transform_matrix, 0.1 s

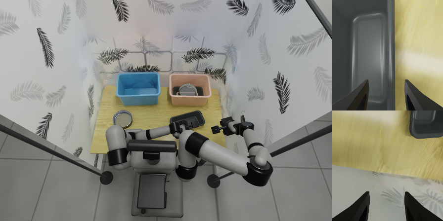R 244 -412 254, 26 9 -96, 92 29 27, 38. L 300 -202 106, 39 -40 -83, -91 -29 -29, 40. Camera -185 -43 1275, 47 -1 -88, 2 -100 2
right matrix: -0.301 0.918 0.258 0.244 0.954 0.289 0.085 -0.412 0.004 0.271 -0.962 0.254; gripper: 0.038
left matrix: 0.123 -0.913 0.390 0.300 -0.870 -0.288 -0.400 -0.202 0.477 -0.290 -0.830 0.106; gripper: 0.040

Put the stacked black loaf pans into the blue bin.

right matrix: -0.301 0.918 0.258 0.245 0.954 0.289 0.085 -0.412 0.003 0.272 -0.962 0.254; gripper: 0.040
left matrix: 0.128 -0.917 0.378 0.298 -0.868 -0.288 -0.404 -0.202 0.479 -0.276 -0.833 0.106
